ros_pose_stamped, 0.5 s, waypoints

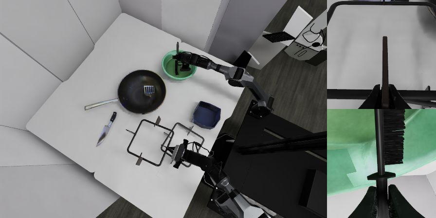R 643 -350 131, 63 -36 -69, 69 66 29, 11. L 375 235 230, 78 10 -62, 12 -99 -2, 4. Camera 375 299 1095, 16 -26 -95, -86 -51 0
right_pose: {position: {x: 0.6432, y: -0.3504, z: 0.1308}, orientation: {x: 0.412, y: 0.821, z: -0.019, w: 0.394}}
right_gripper: {position: 0.0105}
left_pose: {position: {x: 0.3747, y: 0.2351, z: 0.2299}, orientation: {x: -0.899, y: -0.049, z: -0.434, w: 0.034}}
left_gripper: {position: 0.0040}

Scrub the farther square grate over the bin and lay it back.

right_pose: {position: {x: 0.5009, y: -0.3406, z: 0.2348}, orientation: {x: 0.465, y: 0.834, z: 0.000, w: 0.296}}
right_gripper: {position: 0.0000}
left_pose: {position: {x: 0.2704, y: 0.1166, z: 0.2267}, orientation: {x: -0.868, y: 0.183, z: -0.451, w: -0.099}}
left_gripper: {position: 0.0002}
